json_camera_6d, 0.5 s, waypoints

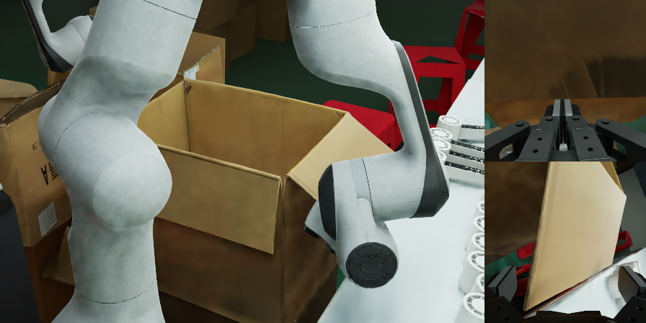R 206 94 1118, 10 -14 98, 49 -85 -17, 85. L -280 -102 1618, 54 84 -2, -55 35 -76, 1. Camera 688, 0 -88 -48
{"right": {"position": [0.206, 0.094, 1.118], "rotation": [-0.865, -0.501, 0.012, 0.491, -0.854, -0.173], "gripper": 0.085}, "left": {"position": [-0.280, -0.102, 1.618], "rotation": [0.630, -0.421, -0.652, -0.554, 0.345, -0.758], "gripper": 0.001}}

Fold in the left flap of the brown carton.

{"right": {"position": [0.207, 0.093, 1.118], "rotation": [-0.865, -0.501, 0.012, 0.491, -0.853, -0.175], "gripper": 0.085}, "left": {"position": [-0.268, -0.042, 1.648], "rotation": [0.569, -0.500, -0.653, -0.575, 0.326, -0.750], "gripper": 0.000}}
